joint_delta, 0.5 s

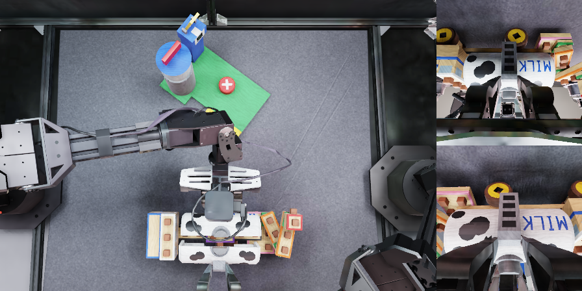R joints 34 42 -42 -33 107 -59, -166 -11 137, 58 0 -81, 2 100 2, 26. L joints 11 32 -18 -43 88 108, -54 -15 132, -71 1 -71, -1 -100 -1, 26. Camera 2 -9 844, 12 0 -99, 0 -100 0

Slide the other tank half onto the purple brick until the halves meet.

R499497519502492502474 L492489493488507500474
